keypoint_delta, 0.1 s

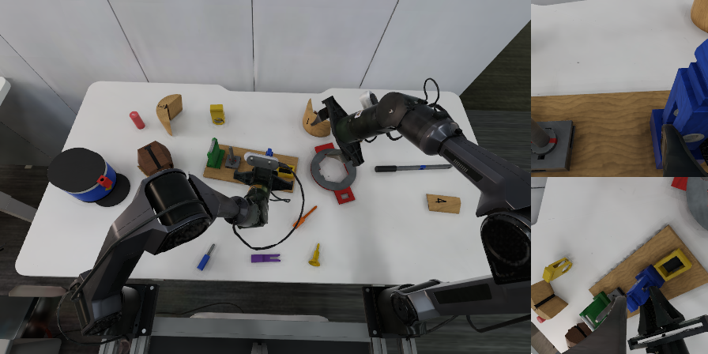R 157 550 380, -38 86 35, 48 50 -72, 80. L 18 704 379, 16 51 84, 98 1 -20, 20. Camera 765, 2 90 44, 100 -2 0

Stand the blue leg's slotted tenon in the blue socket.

R500500500498498503502502497 L500501500480498504519499496
